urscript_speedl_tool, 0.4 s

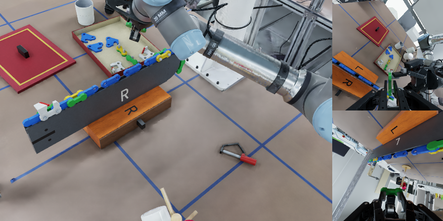R -49 556 846, -17 33 -93, 95 30 -7, 50. L -52 556 824, -18 75 64, 25 -59 77, 20. Camera 904, 5 75 66, 100 -7 0

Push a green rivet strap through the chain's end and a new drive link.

speedl(in_tool([0.000, 0.000, 0.000, 0.00, 0.00, 0.00]), a=5) # right
rq_move(225) # right
speedl(in_tool([0.000, 0.000, 0.007, 0.00, 0.00, 0.00]), a=5) # left
rq_move(196) # left
